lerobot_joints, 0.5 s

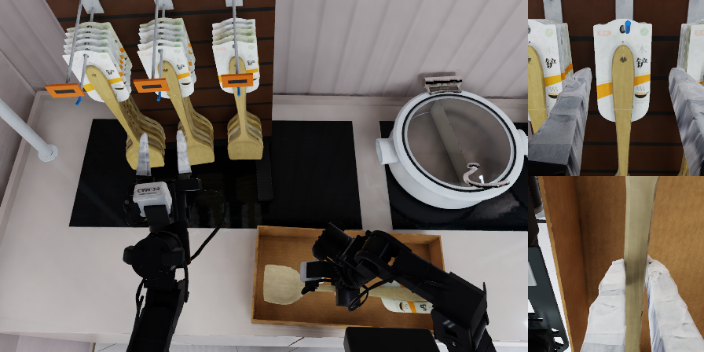R joints 56 129 -128 81 3 -32, 222 5 126, -10 14 -98, 99 -4 -11, 15. L joints -5 76 -61 -45 11 4, 379 332 498, 91 12 39, 13 -99 0, 49. Camera 72 161 1042, 42 2 -91, 3 -100 0
{"right_j1.pos": 55.6, "right_j2.pos": 129.0, "right_j3.pos": -127.8, "right_j4.pos": 81.0, "right_j5.pos": 3.4, "right_j6.pos": -31.9, "right_grip.pos": 15, "left_j1.pos": -4.7, "left_j2.pos": 76.4, "left_j3.pos": -61.5, "left_j4.pos": -45.0, "left_j5.pos": 10.7, "left_j6.pos": 4.1, "left_grip.pos": 49}

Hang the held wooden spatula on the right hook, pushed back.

{"right_j1.pos": 58.3, "right_j2.pos": 121.1, "right_j3.pos": -128.4, "right_j4.pos": 69.2, "right_j5.pos": -7.2, "right_j6.pos": -14.6, "right_grip.pos": 0, "left_j1.pos": -11.2, "left_j2.pos": 76.7, "left_j3.pos": -60.6, "left_j4.pos": -45.3, "left_j5.pos": 21.9, "left_j6.pos": -7.3, "left_grip.pos": 50}
